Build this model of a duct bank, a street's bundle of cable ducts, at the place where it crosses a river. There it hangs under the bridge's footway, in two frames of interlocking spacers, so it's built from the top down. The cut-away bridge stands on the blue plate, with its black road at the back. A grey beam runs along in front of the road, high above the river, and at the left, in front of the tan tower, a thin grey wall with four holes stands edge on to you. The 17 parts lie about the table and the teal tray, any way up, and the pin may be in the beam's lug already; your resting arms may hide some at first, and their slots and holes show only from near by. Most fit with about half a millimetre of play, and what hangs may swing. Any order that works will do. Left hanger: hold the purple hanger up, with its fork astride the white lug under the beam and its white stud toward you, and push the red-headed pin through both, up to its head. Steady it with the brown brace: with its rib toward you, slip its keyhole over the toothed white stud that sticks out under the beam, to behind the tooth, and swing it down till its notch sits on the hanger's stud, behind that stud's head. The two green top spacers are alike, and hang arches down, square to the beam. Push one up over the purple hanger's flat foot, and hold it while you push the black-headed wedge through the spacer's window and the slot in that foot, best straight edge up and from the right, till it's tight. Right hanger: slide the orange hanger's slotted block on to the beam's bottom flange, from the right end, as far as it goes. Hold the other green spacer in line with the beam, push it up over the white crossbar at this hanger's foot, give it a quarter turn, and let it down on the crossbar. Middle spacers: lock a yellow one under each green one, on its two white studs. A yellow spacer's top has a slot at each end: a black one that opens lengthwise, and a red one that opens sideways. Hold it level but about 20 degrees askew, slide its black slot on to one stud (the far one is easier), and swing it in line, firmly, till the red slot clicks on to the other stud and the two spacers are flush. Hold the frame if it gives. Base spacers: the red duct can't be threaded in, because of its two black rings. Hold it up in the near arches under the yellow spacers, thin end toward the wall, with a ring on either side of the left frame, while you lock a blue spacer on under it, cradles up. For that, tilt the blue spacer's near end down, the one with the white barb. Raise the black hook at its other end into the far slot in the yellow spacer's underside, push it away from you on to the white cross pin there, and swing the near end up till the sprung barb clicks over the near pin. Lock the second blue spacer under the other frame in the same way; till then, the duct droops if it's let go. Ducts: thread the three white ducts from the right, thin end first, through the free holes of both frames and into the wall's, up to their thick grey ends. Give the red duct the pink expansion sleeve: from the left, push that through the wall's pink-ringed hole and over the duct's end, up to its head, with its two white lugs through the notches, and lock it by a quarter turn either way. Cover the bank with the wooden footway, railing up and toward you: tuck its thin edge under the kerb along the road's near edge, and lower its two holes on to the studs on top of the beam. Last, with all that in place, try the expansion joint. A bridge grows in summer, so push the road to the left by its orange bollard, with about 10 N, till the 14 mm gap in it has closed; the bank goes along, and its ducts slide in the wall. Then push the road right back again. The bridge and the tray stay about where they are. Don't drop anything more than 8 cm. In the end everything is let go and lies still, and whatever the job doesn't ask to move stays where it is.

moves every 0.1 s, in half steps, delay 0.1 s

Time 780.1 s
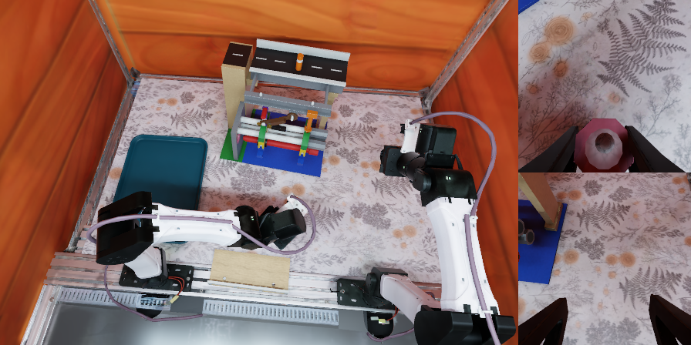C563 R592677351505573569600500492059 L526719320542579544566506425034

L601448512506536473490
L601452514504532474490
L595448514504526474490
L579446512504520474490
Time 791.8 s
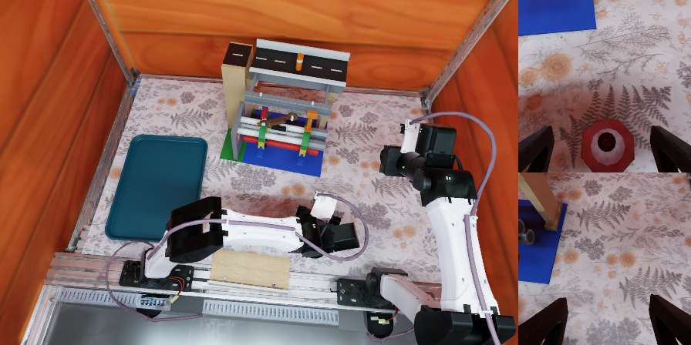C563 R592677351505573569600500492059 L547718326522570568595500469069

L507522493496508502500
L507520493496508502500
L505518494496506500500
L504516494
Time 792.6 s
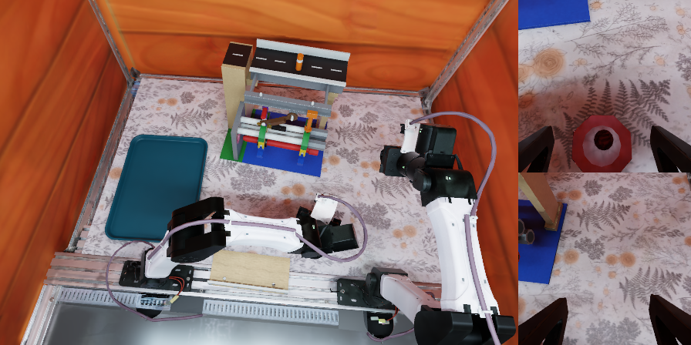C563 R592677351505573569600500492059 L548720326524571566594500466069

hold
hold
L498498500500500500460
L500498500500500500460
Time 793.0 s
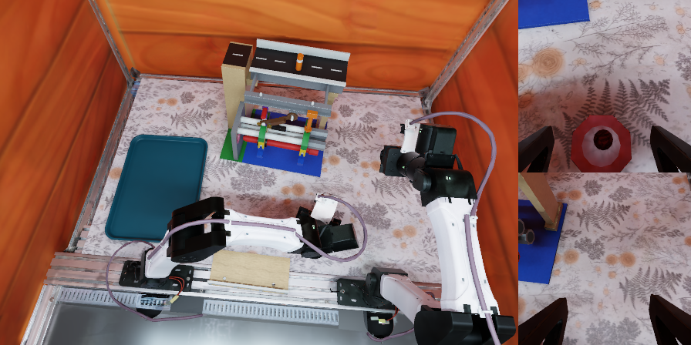C563 R592677351505573569600500492059 L548721326524571566594500466060

L500498500500500500460
L500498500500500500466
L500498500500500500467
L500498500500500500467
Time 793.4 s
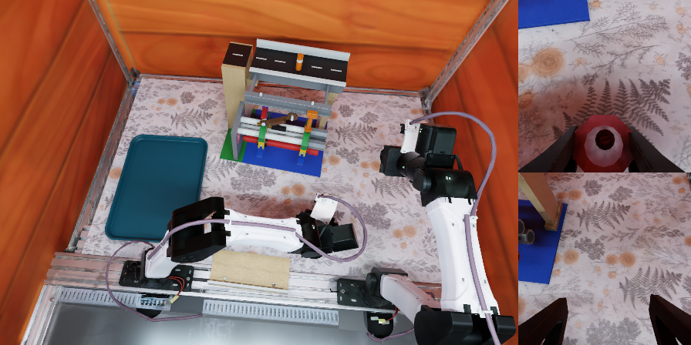C563 R592677351505573569600500492059 L548721326524571566594500466034

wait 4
L500476500
L498452500502500498490
L498424500
L498394500502498494490
L491394491505490482490
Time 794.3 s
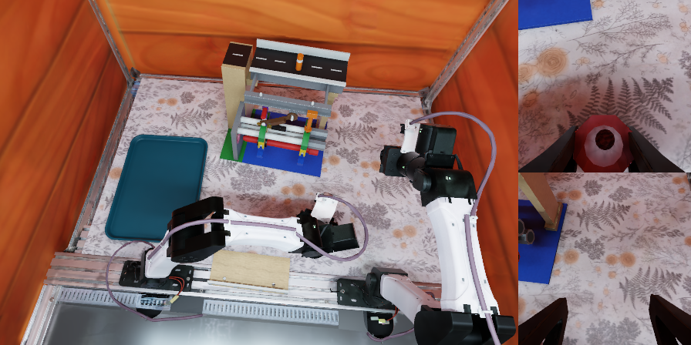C563 R592677351505573569600500492059 L548719326522572566594502466034

L474408482506482471490
L446446472504470455490
L423482468502460446490
L425496496494462446490
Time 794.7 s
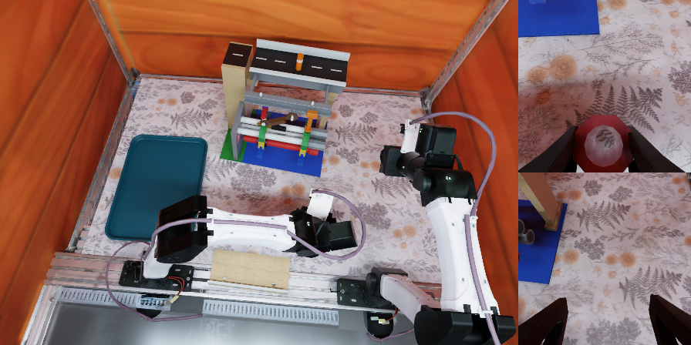C563 R592677351505573569600500492059 L542712324524570567596493473034

L446482530485464443490
L452460572479470441490
L444454599471476444490
L426450604469486442490
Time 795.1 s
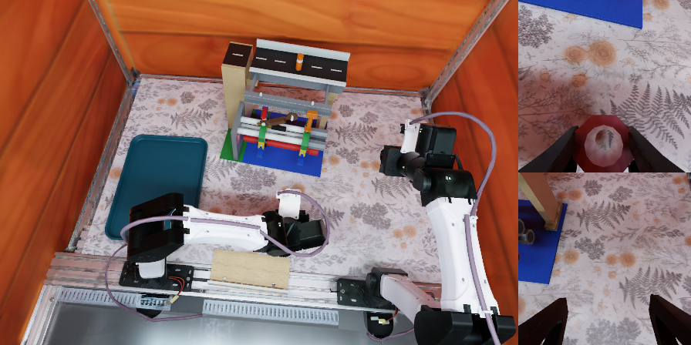C563 R592677351505573569600500492059 L528716329524571566596475491034

L422452599469494438490
L414448579479506434490
L415438567486514429490
L416430547502520428490
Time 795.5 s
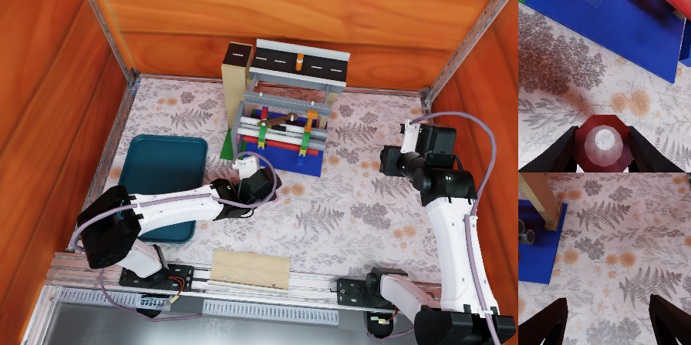C563 R592677351505573569600500492059 L507714347533574558587452512034

L417420535516526426490
L435420513529530435490
L450420500535532443490
L483424491537532457490
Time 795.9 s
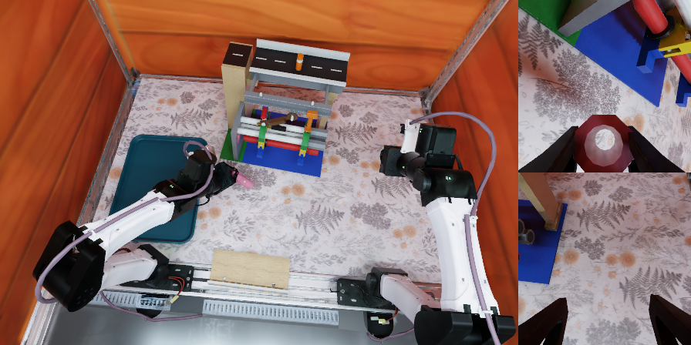C563 R592677351505573569600500492059 L485710354551562559570430514034

L499432490535528467490
L517438493530524477490
L522446494525520484490
L522448498521516486490
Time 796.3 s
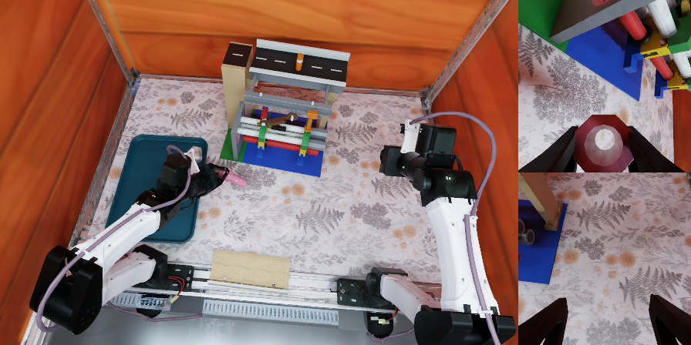C563 R592677351505573569600500492059 L481708353562551559561421504034

L518452501519512488490
L516454501519510488490
L514456501519508490490
L512462501515506493490
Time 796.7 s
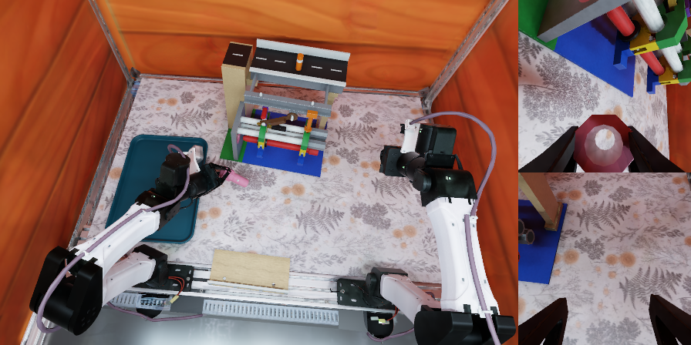C563 R592677351505573569600500492059 L482705353566548559559419499034

L508476501510504495490
L506490500
L504496500
hold
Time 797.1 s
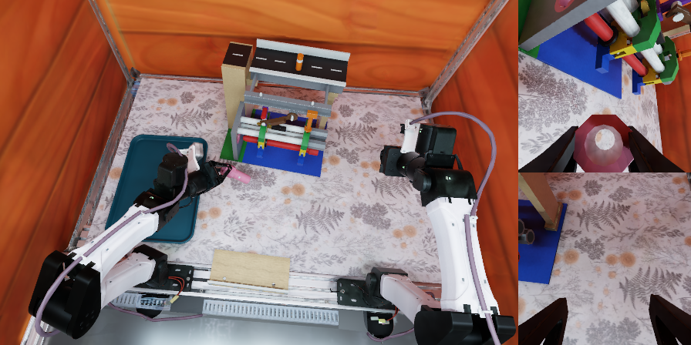C563 R592677351505573569600500492059 L483701353568542560557418494034

hold
hold
L493502515496502498490
L484502529494506495490
L461504543489510487490
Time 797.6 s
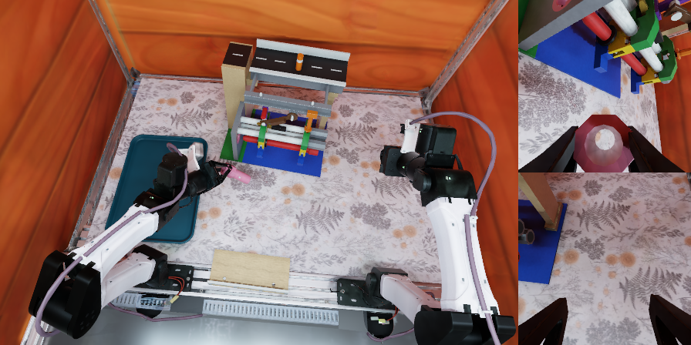C563 R592677351505573569600500492059 L483702354569542559556417494034

L446498551488514479490
L446486547492520473490
L449480540495524468490
L451476536501524464490
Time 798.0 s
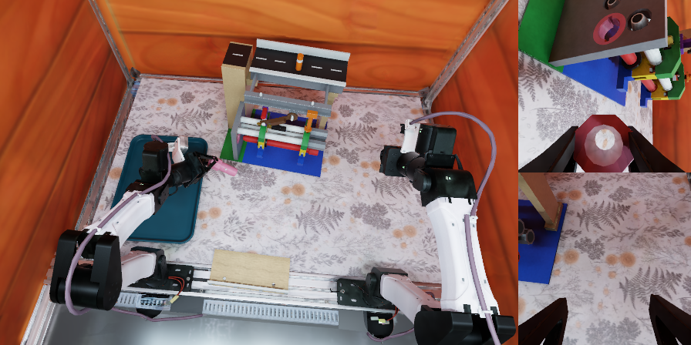C563 R592677351505573569600500492059 L471706362572542555549413502034

L447474536503522462490
L468474523504518472490
L483476538506514473490
L490482555506510473490
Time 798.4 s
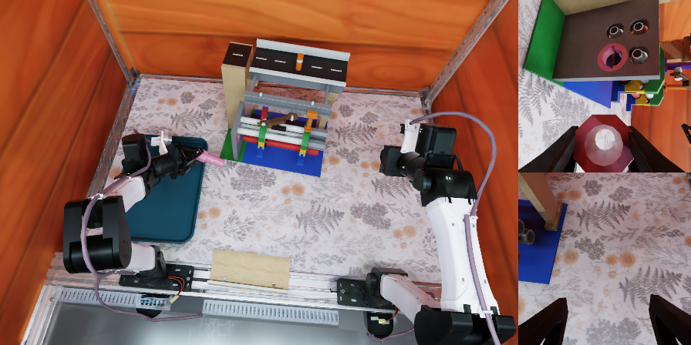C563 R592677351505573569600500492059 L462706368579532552536407503034

L489492561500504476490
L492500573498498476490
L504498578500494476490
L511504583500492476490
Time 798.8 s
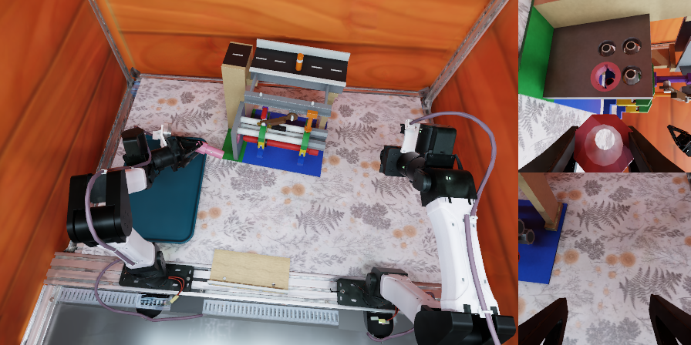C563 R592677351505573569600500492059 L461706375583523551526404500034

L512504573500492478490
L515500565502494478490
L511500557502492480490
L510504551500492480490
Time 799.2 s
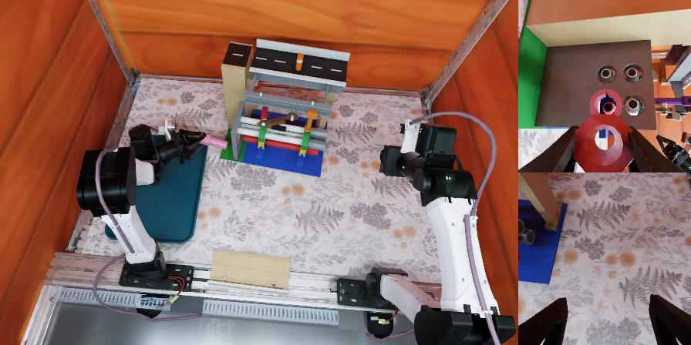C563 R592677351505573569600500492059 L463709385584514552516401500034

L510504543499492482490
L505504540499492484490
L503504536497490486490
L500506530495490488490
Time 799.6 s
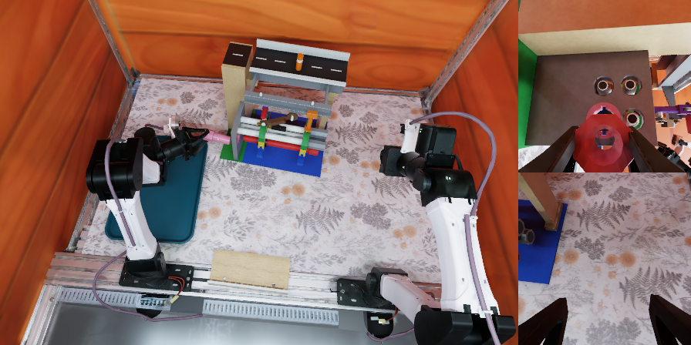C563 R592677351505573569600500492059 L465710390585505552508400498034

L504510528495492488490
L506514526493494487490
L508520525493494487490
L504516522493492489490
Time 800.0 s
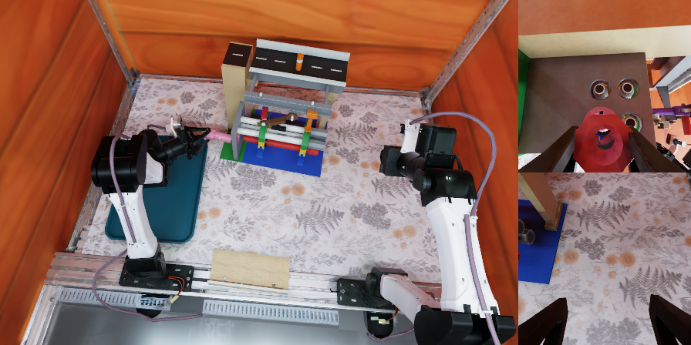C563 R592677351505573569600500492059 L467711391586501551503400496034

L500510520493492491490
L498506520493492493490
L498510520492492495490
L498514520490492495490
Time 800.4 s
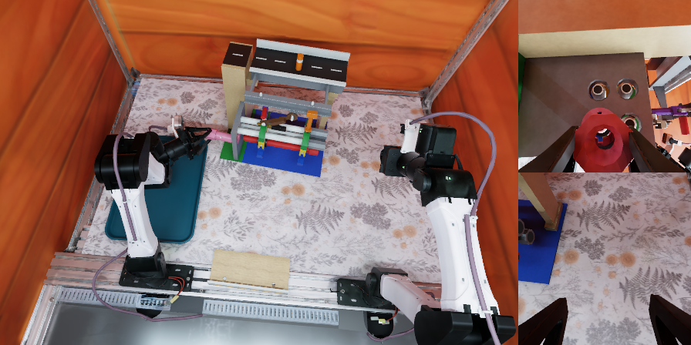C563 R592677351505573569600500492059 L467710391586498551501400495034

L498516520490492497490
L497516516492494497490
L497512512494494498490
L496508506494496498490
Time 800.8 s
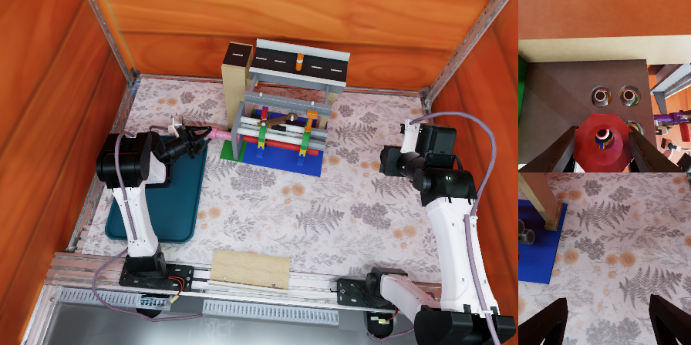C563 R592677351505573569600500492059 L467712393585498553499400498034

L498502502
hold
hold
hold
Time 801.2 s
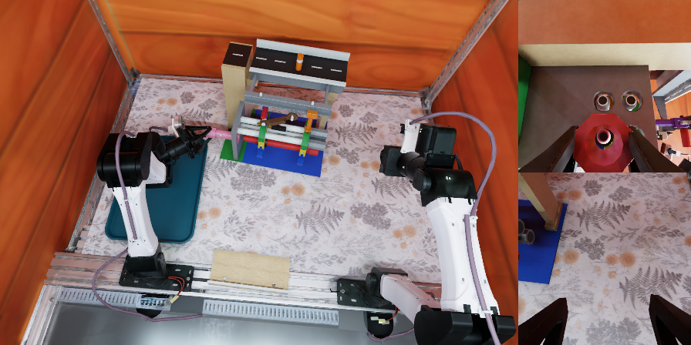C563 R592677351505573569600500492059 L467712394584499554499400499034

L502502500498504500490
L504500500496506502490
hold
L502498500500502502490
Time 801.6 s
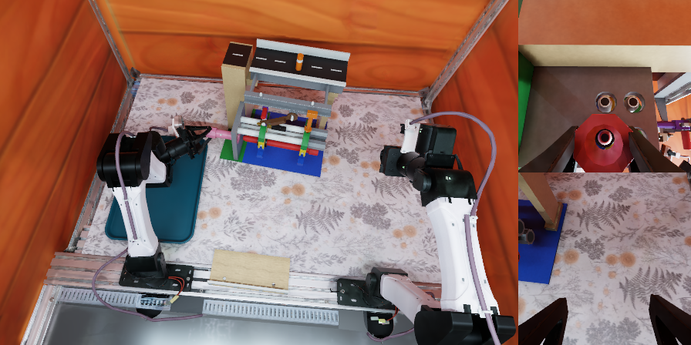C563 R592677351505573569600500492059 L467713394584500554499400502034

L504492498
L504490498506502502490
L504490498506502502490
L504490498506502502490
L504490498506502502490
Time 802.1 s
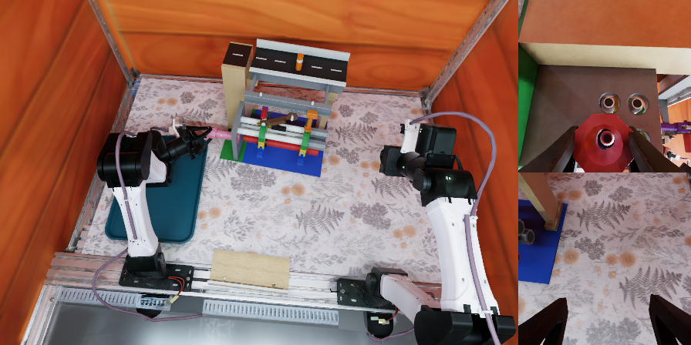C563 R592677351505573569600500492059 L467714394584501554499400503034

L504490498
L504490498
L504490498
L504492498
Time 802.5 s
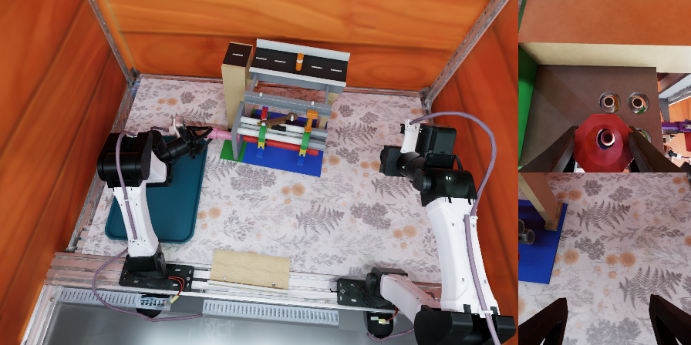C563 R592677351505573569600500492059 L468714394584501554499400502034

L502494498
L502496498
L502496500
L502498498
L504498498
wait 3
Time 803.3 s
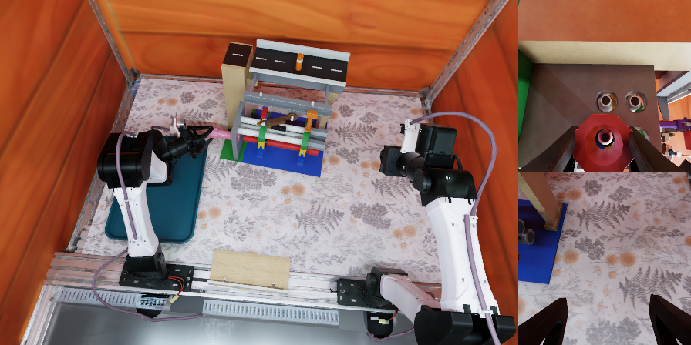C563 R592677351505573569600500492059 L468713394585500553499400501034

L502498500
L504500500
hold
L502500500
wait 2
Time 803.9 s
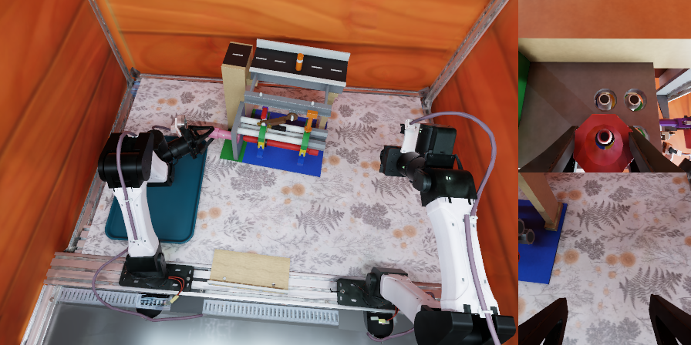C563 R592677351505573569600500492059 L469712394585500553499400501034

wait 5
L504502498
L508502497
L512502497
L514502495
L510502495
L510502495
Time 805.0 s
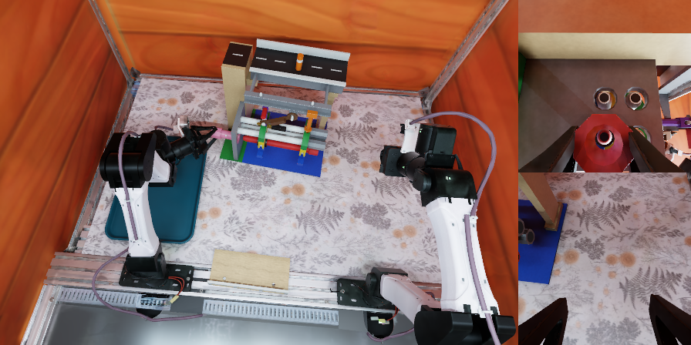C563 R592677351505573569600500493059 L471712393585500552499400501034

L512502497
L508502497
L510502497
L510502495
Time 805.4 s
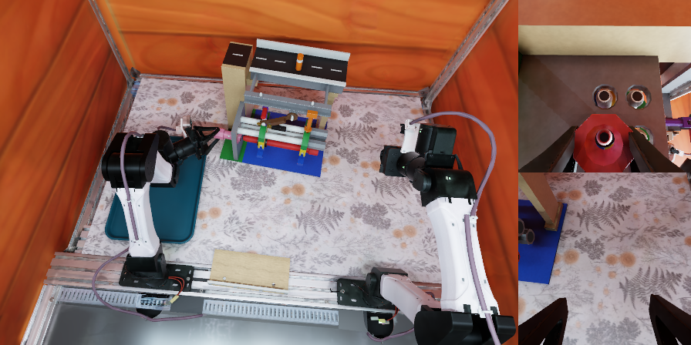C563 R592677351505573569600500493059 L474712393585500552499400501034

L508502497
L508502497
L506502498
L504502498
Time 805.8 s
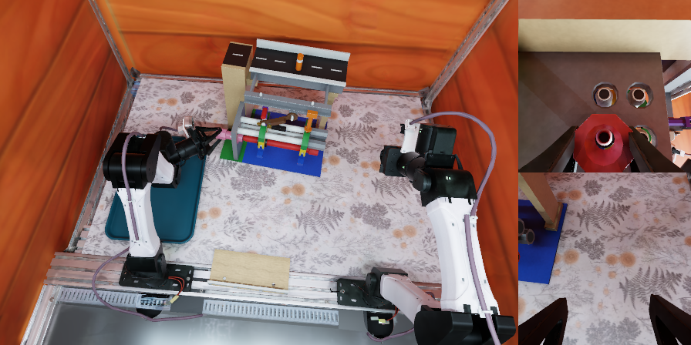C563 R592677351505573569600500493059 L475712393585500552499400501034

hold
hold
L496502500
L496502500
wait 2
L498502500500500500530
L498502500498500500531
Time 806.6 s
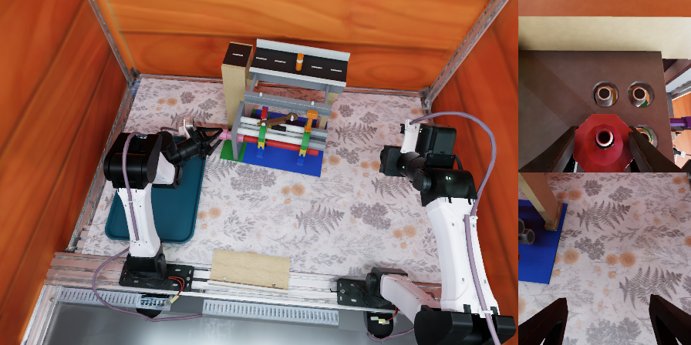C563 R592677351505573569600500493059 L476712392585500553500400501035

L498502500498500500527
hold
hold
L500504498
L500504500
L500504500
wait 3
L500508500490500501500
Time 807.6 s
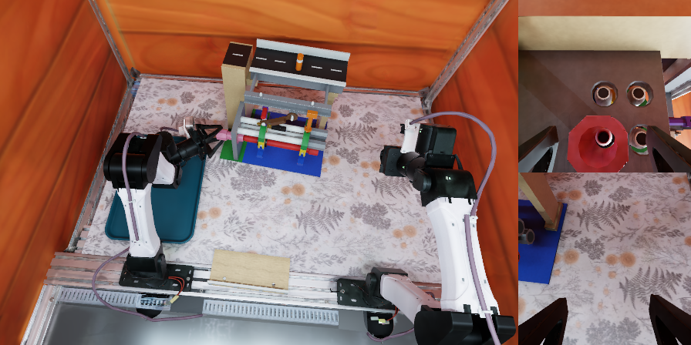C563 R592677351505573569600500493059 L476712392585500553500400501063

L502514500482500501500
L502506504472500504500
L503500508464500507500
L503500508456500508500
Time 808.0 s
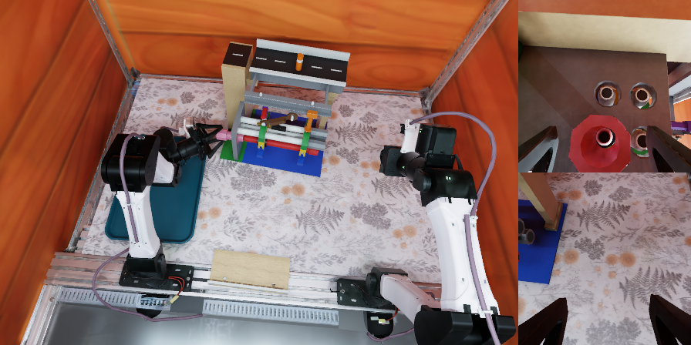C563 R592677351505573569600500493059 L476713392585504553500400507063

L503506508451500510500
L500516506445500511500
L502524502441500511500
L502526498439500511500
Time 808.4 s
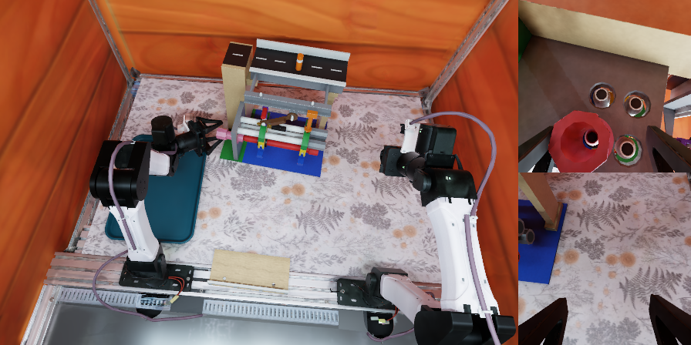C563 R592677351505573569600500493059 L476710393584519550505404528063

L502524494441500511500
L503526492441500511500
L503526488441500511500
L503522488447500510500
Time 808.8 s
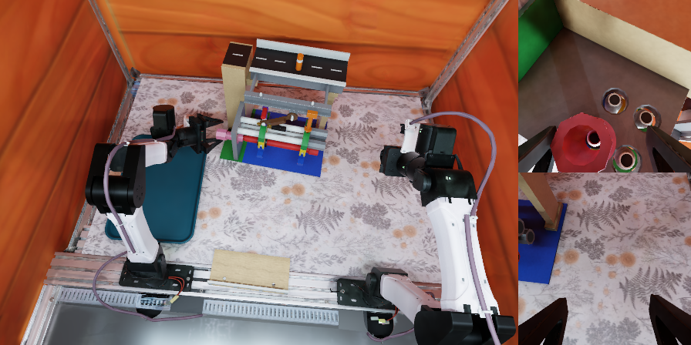C563 R592677351505573569600500493059 L476711394583535544509415552063

L503516486454502508500
L503514486466502505500
L505514488478502504500
L505512492486502501500
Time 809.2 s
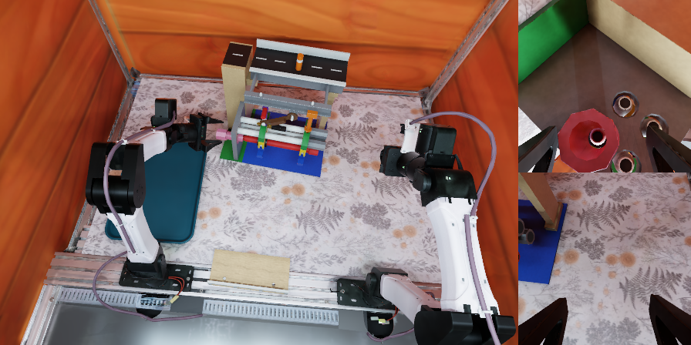C563 R592677351505573569600500493059 L475712393581546537512426566063

L506506498492502501500
L506502502
L506500504
L506500504
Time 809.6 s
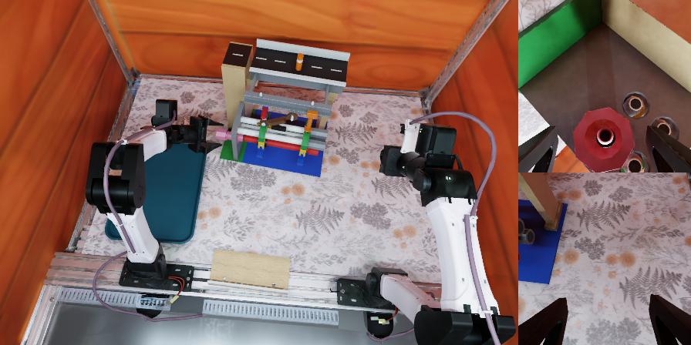C563 R592677351505573569600500493059 L475713391581548535512429569063

L504502504
L502506502
L500508500
L500508500
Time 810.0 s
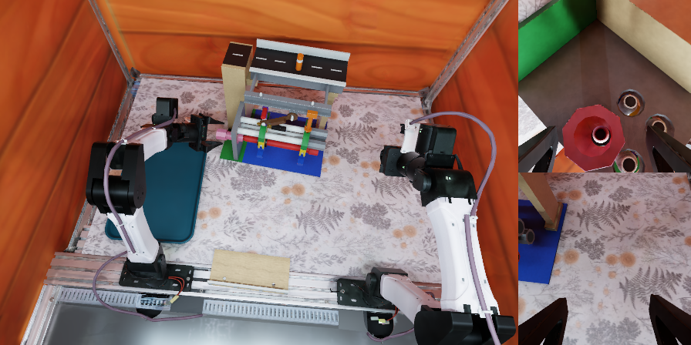C563 R592677351505573569600500493059 L476712392581548535513428569063

L500510500
L500508500
hold
hold
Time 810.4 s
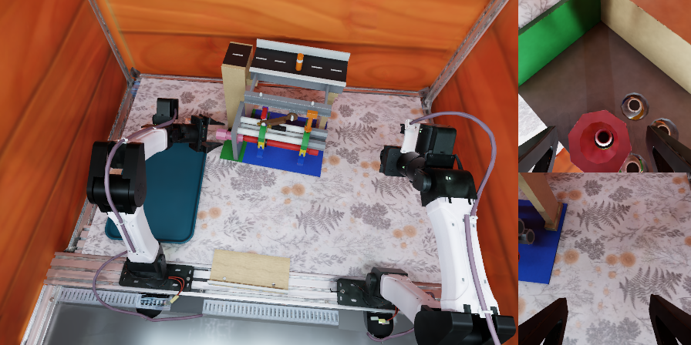C563 R592677351505573569600500493059 L476713392581548534513429570063

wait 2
L500500500496500500500
L500502500492500501500
L498504500488500501500
L498508498484500503500
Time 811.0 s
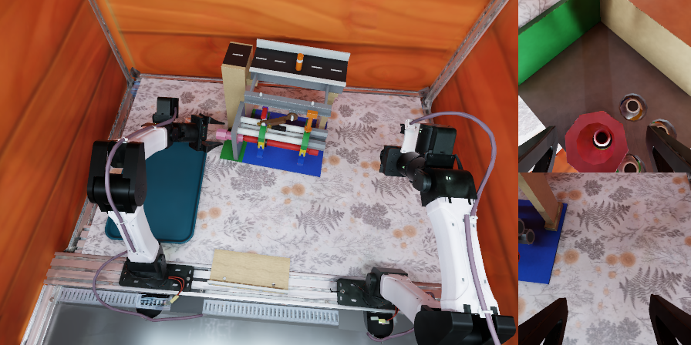C563 R592677351505573569600500493059 L476713392581549534513430570063

L498510496486500503481
L498510494488500503481
L497510492492500503490
L498508494
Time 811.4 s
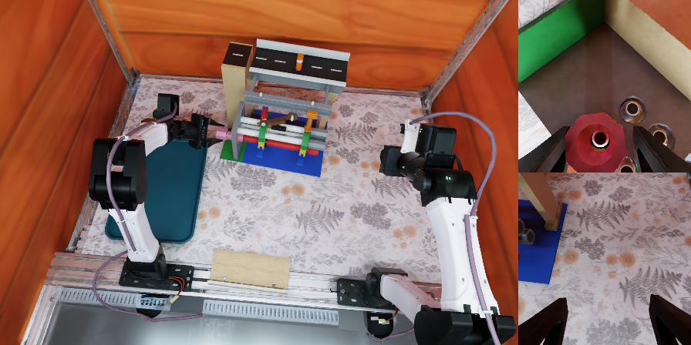C563 R592677351505573569600500493059 L476713393580551531514434574045

L498506496
L498506498
L498504500
hold
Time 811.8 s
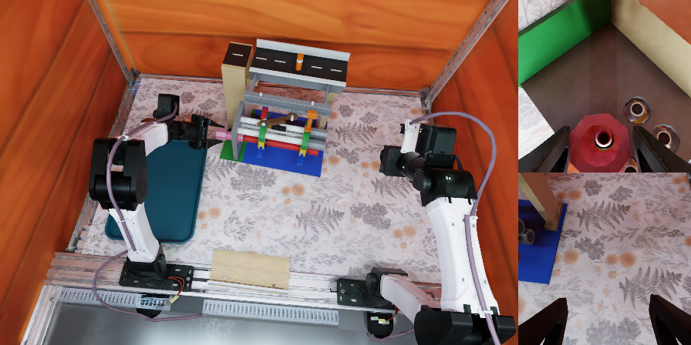C563 R592677351505573569600500493059 L476714392580551530514435575045

hold
hold
hold
L500500502500498500460
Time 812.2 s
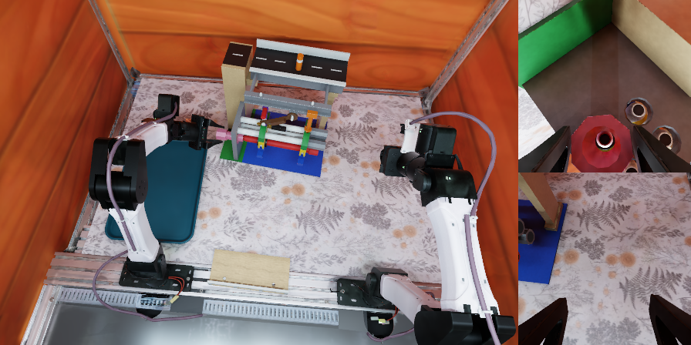C563 R592677351505573569600500493059 L476714392580552530514435575045

L500500500500498500460
L500500500500498500466
L500500500500500500466
L500500500500498500466
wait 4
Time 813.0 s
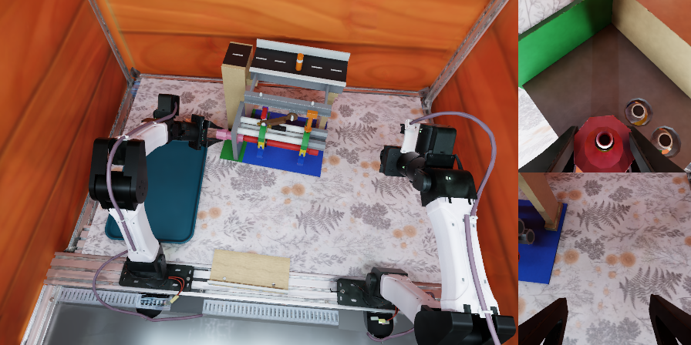C563 R592677351505573569600500493059 L476714392580552530514435575034

L500500500500500500514
L500500500500500500506
L500500500502500500505
hold
